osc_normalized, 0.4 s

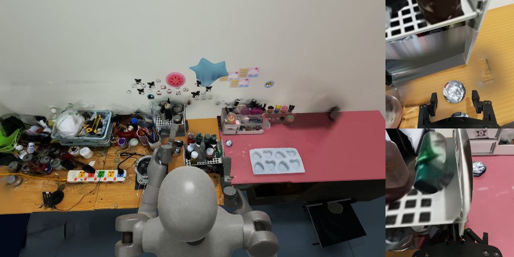R 398 -156 79, 87 4 -49, 5 -100 0, 3. L 568 114 65, 70 -13 -70, -19 -98 -1, 58. Camera -87 -15 1191, 56 2 -83, 0 -100 -3

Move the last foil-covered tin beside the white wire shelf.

[0.172, 0.000, 0.001, 0.000, 0.000, 0.000, 1.00, -0.285, 0.112, 0.302, -0.048, -0.185, -0.012, -0.96]
